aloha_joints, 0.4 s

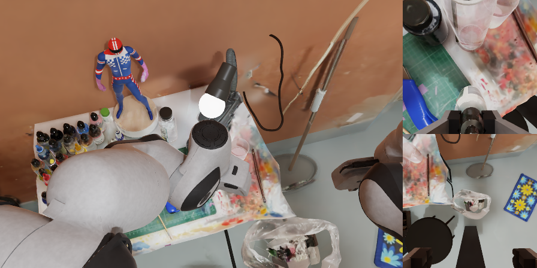R joints -1 -35 1 -162 1 128 44, 332 -310 283, 0 0 -100, 0 -100 0, 75. L joints -16 22 -17 -132 14 153 26, 437 13 106, 1 -1 -100, -42 -91 1, 19. Camera 104 76 1020, 46 -6 -88, -13 -99 0
[-0.279, 0.391, -0.299, -2.299, 0.240, 2.675, 0.454, 0.25, -0.019, -0.605, 0.020, -2.830, 0.014, 2.229, 0.776, 0.96]

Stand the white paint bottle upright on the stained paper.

[-0.464, 0.522, -0.292, -2.097, 0.280, 2.594, 0.263, 0.10, -0.019, -0.605, 0.020, -2.830, 0.014, 2.229, 0.776, 0.99]
